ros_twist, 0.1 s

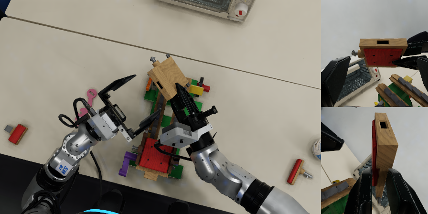R 342 -26 210, 77 63 14, 37 -61 70, 14. L 311 33 228, 68 -67 29, -59 -74 -32, 80. Camera 143 -40 808, 25 6 -97, 23 -97 0

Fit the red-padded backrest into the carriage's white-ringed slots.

right_twist: {linear: {x: 0.000, y: 0.000, z: 0.000}, angular: {x: 0.00, y: 0.00, z: 0.00}}
right_gripper: {position: 0.000}
left_twist: {linear: {x: -0.004, y: 0.008, z: -0.003}, angular: {x: 0.00, y: 0.00, z: 0.00}}
left_gripper: {position: 0.082}
